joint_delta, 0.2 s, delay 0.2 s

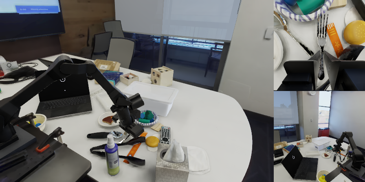R joints -34 149 92 -18 -4 -16, 412 -266 28, 25 -9 -96, -30 -95 1, 7. Camera -146 -633 616, 77 45 -45, 51 -86 0

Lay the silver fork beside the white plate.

R503497506534489506493
